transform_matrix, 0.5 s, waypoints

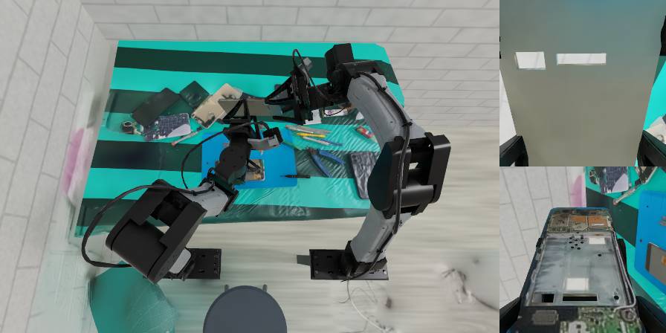R 379 -13 205, -9 94 -32, -7 -32 -94, 73. L 381 53 182, 98 -18 -1, -7 -33 -94, 73. Camera 29 49 824, 30 0 -95, 1 -100 1
right matrix: 0.994 -0.069 -0.088 0.379 0.061 -0.322 0.945 -0.013 -0.093 -0.944 -0.316 0.205; gripper: 0.073
left matrix: -0.170 -0.071 0.983 0.381 -0.926 -0.329 -0.184 0.053 0.336 -0.942 -0.010 0.182; gripper: 0.073

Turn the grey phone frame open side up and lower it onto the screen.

right matrix: 0.995 -0.060 -0.085 0.380 0.061 -0.322 0.945 -0.013 -0.084 -0.945 -0.316 0.205; gripper: 0.060
left matrix: -0.170 -0.072 0.983 0.381 -0.927 -0.328 -0.184 0.053 0.336 -0.942 -0.011 0.181; gripper: 0.085
